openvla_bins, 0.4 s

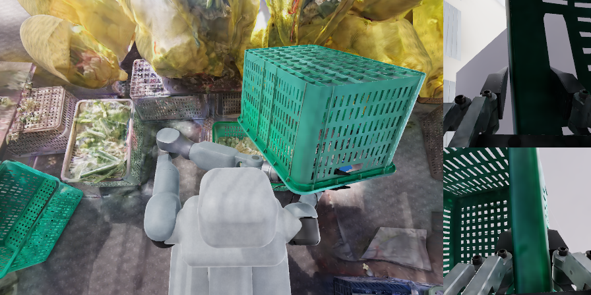R 469 -60 827, -12 -38 -92, 91 -41 5, 20. L 348 93 660, 80 5 -60, -17 -93 -31, 39. Camera 1497, -1 -35 -94

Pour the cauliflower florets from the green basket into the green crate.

130 133 114 139 128 128 0 129 139 121 138 129 129 0
